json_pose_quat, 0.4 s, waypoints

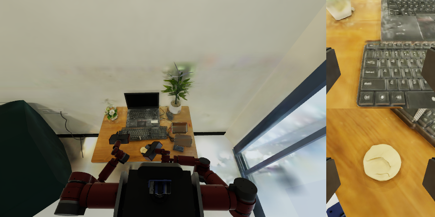R 368 113 76, 35 56 -75, 85 -53 0, 78. L 506 333 97, 82 6 -57, 7 -100 0, 77. Camera -88 3 1211, 62 -2 -78, 1 -100 3
{"right": {"position": [0.368, 0.113, 0.076], "rotation": [0.172, -0.817, -0.455, -0.310], "gripper": 0.078}, "left": {"position": [0.506, 0.333, 0.097], "rotation": [0.017, -0.886, -0.033, -0.462], "gripper": 0.077}}

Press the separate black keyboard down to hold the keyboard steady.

{"right": {"position": [0.364, 0.105, 0.090], "rotation": [0.173, -0.817, -0.454, -0.312]}, "left": {"gripper": 0.078}}
